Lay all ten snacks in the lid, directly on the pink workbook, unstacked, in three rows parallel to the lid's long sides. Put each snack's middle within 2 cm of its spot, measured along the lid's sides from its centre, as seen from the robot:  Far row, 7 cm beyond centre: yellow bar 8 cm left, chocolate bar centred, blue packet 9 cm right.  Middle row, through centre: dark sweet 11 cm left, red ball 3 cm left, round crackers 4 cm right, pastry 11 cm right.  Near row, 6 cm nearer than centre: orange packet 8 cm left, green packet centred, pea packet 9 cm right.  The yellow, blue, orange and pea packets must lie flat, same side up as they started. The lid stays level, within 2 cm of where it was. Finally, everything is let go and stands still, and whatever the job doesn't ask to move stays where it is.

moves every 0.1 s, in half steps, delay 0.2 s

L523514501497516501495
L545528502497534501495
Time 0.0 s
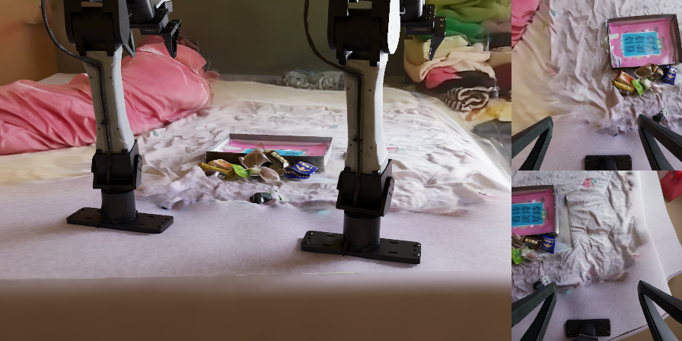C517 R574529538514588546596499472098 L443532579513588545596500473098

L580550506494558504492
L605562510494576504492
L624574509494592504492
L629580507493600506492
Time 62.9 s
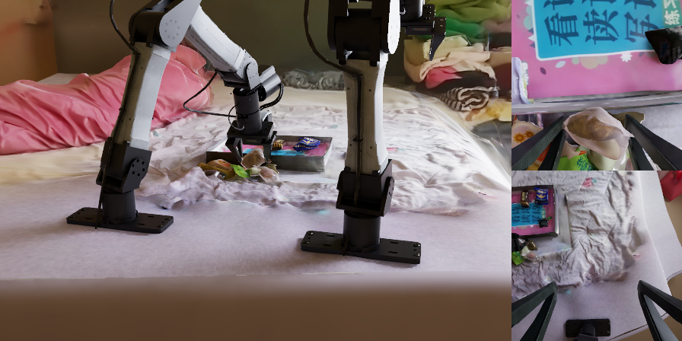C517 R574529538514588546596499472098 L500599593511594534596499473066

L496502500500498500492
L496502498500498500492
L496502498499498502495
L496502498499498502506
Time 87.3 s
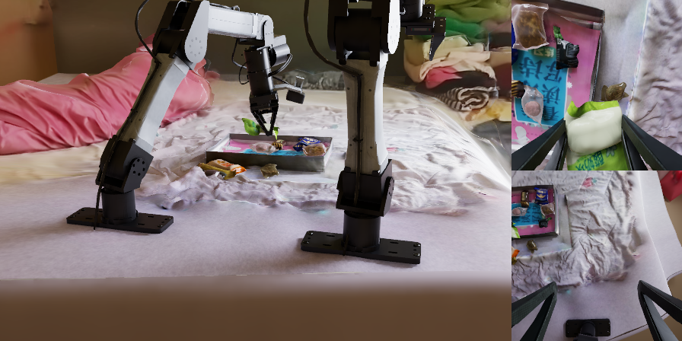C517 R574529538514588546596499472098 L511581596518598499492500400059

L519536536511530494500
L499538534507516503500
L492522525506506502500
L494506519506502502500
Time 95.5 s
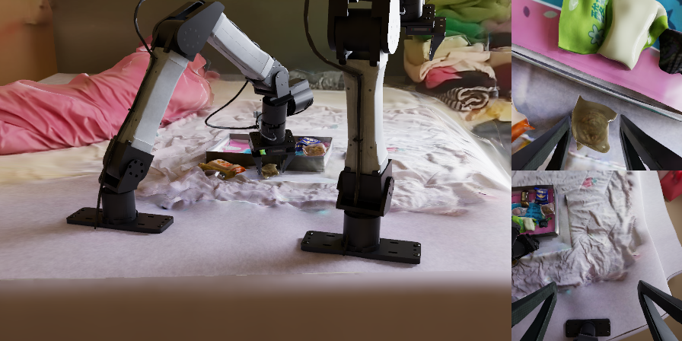C517 R574529538514588546596499472098 L510603585496594535598497518055

L485510494498500506492
L484510496498500506492
L484510496498500506492
L486508496498500506492
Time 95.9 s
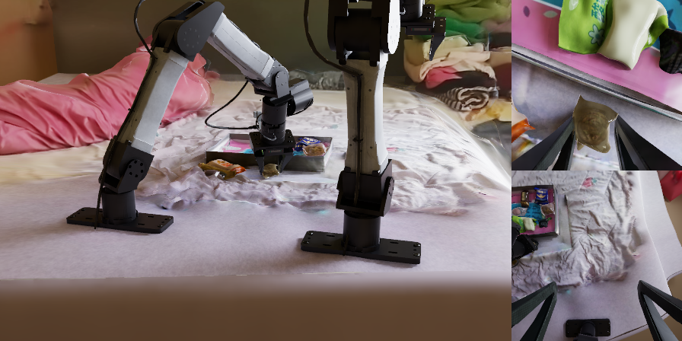C517 R574529538514588546596499472098 L509603585496594535598497518044

L484508496498500506492
L486510496498500506492
L486510496498500506495
L486510496498500506495
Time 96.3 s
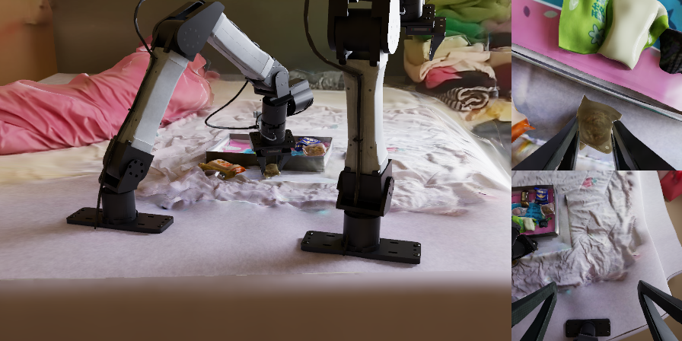C517 R574529538514588546596499472098 L509603585496594535598497518037

L486486496498500506506
L486464496498500506500
L492428499500504504500
L503394508505508498500
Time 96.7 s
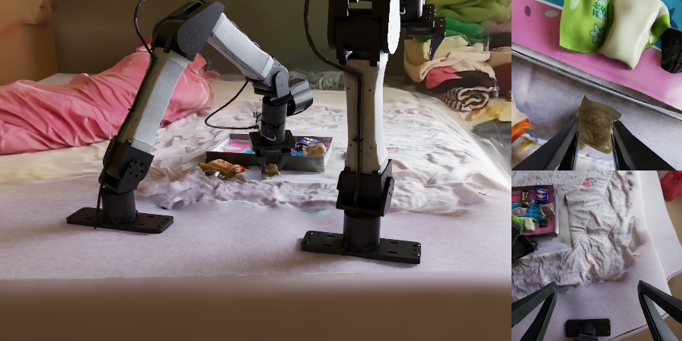C517 R574529538514588546596499472098 L508603585495594534598499518037

L521362533511518489500
L530340552513528486500
L543368588513534486500
L551408611510538487500
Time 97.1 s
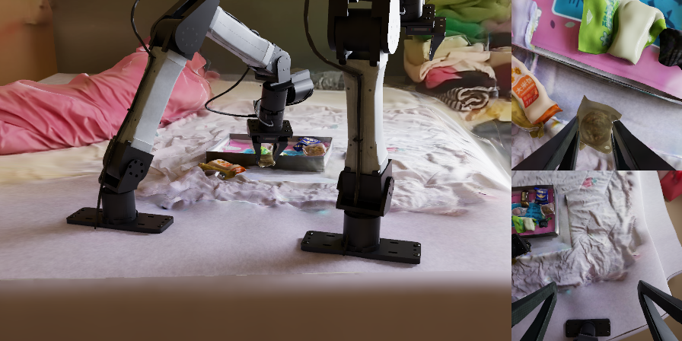C517 R574529538514588546596499472098 L507593584491595530599505513037

L558458620504542491500
L558502614496546498500
L561516602500548496500
L567508598507548488500
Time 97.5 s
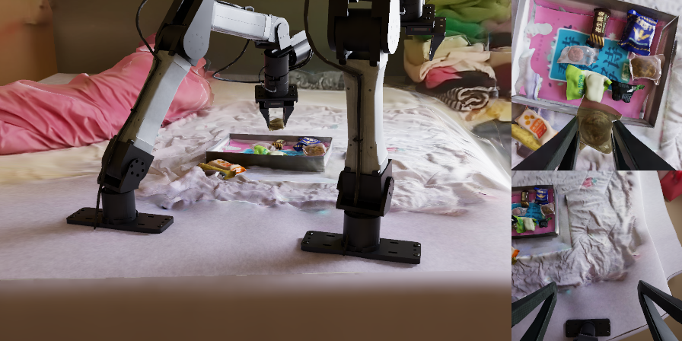C517 R574529538514588546596499472098 L514579603502593536600498498037

L555516571507542488500
L542530550507536490500
L518540534503522497500
L500538526502510505500
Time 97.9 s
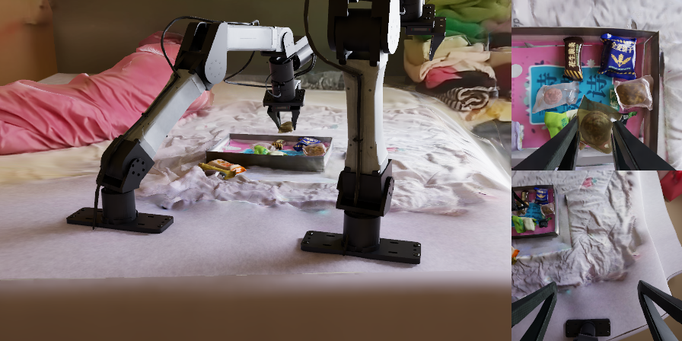C517 R574529538514588546596499472098 L522584619512592536597496478037

L495524517502504505500
L500504515
L503488514507502499500
L505484513507500499500
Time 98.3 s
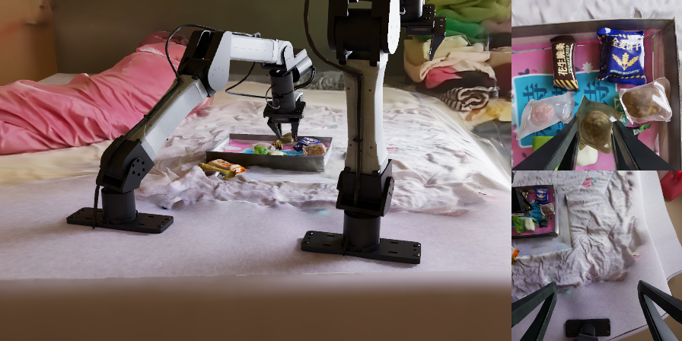C517 R574529538514588546596499472098 L522592621512593534596498472037

L503484512505500498500
L503484512505500498500
L502488510
L501490507
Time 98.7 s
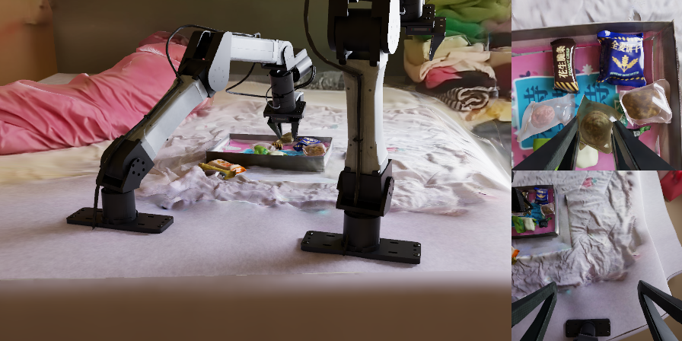C517 R574529538514588546596499472098 L523591622513593535596498472037

L501492507
L501492507
L501492507
L501492507
L501492507
L501492507
L499494506
hold
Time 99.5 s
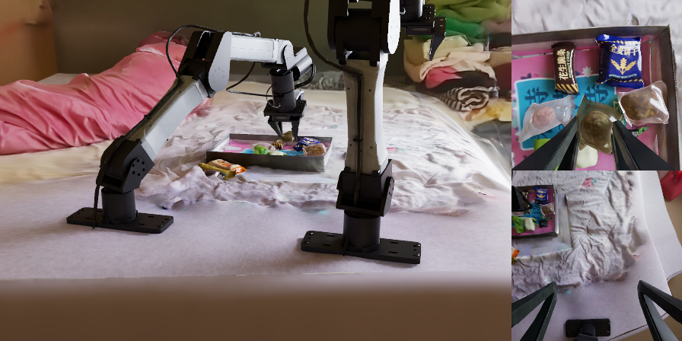C517 R574529538514588546596499472098 L523591623513592536596497471037

hold
hold
hold
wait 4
L500520496497500503500
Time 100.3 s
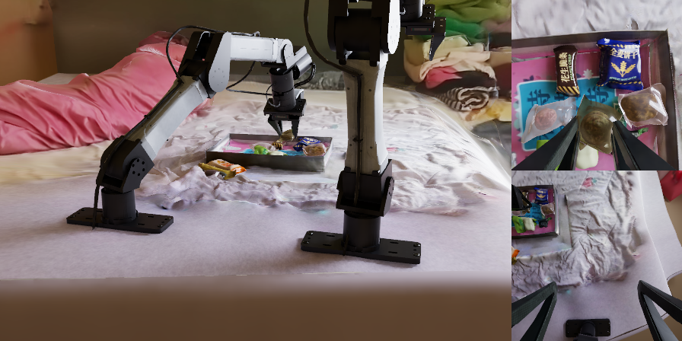C517 R574529538514588546596499472098 L523590623513592537596498471037

L499538491494500504500
L500554489494500504500
L500560489494500504500
L500556489494500504500
L500546489
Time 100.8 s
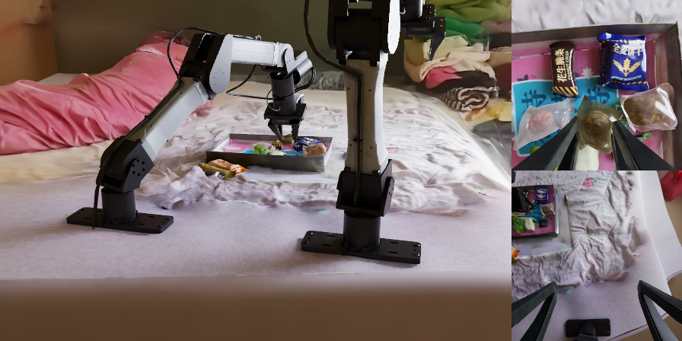C517 R574529538514588546596499472098 L523594623512593536596498472037

L500534489497500501514
L500524489497500501511
L500516489497500501505
L502508490
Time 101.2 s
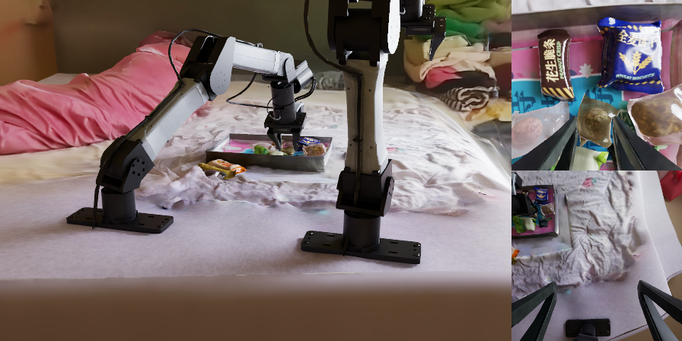C517 R574529538514588546596499472098 L523600623511593535596499472045

L502508490
L502506490
L501480492
L501456492
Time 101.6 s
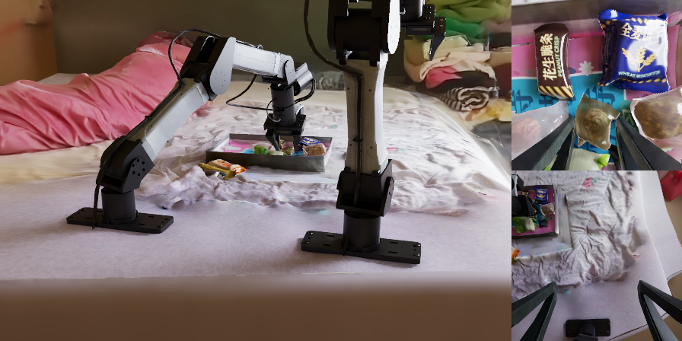C517 R574529538514588546596499472098 L523600623511593534596499472048

L501416492504504495500
L505388498511506489500
L470394463494512498500
L442380438487516501500
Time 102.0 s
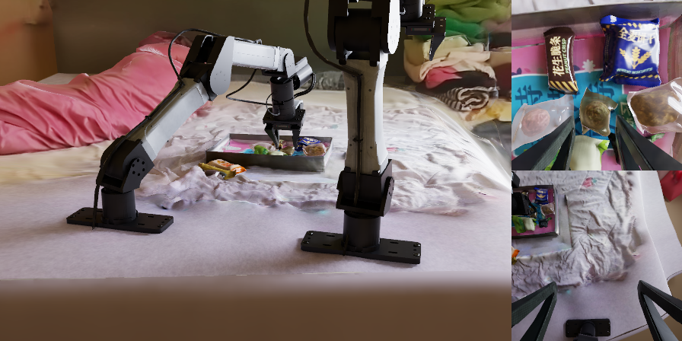C517 R574529538514588546596499472098 L521597622509594532596500471048

L424390422488518497505
L412420406488520497505
L406456393486522498505
L406478388483522499500
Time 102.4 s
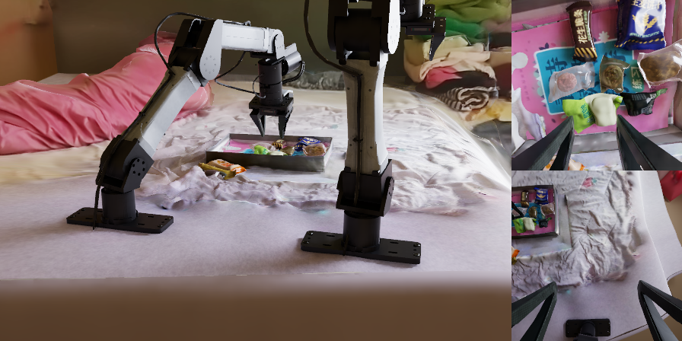C517 R574529538514588546596499472098 L510586612505597523594503466051

L410480386481524498500
L414474385484524496500
L418472387486524492500
L420476386486524492500
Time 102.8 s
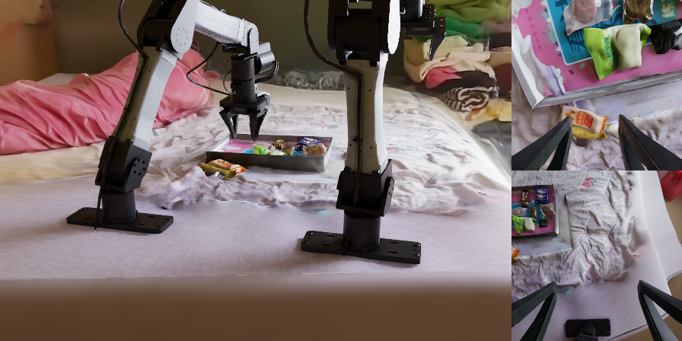C517 R574529538514588546596499472098 L492584594502599511590503457054

L440508407488522493500
L456538425489520495500
L469562454493512501500
L473568476495506507500
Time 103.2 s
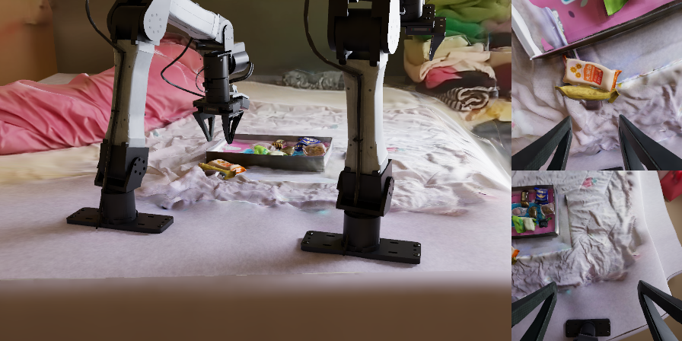C517 R574529538514588546596499472098 L478584579503600503586499448054

L483542488
L488524488
L490514487
L494512489
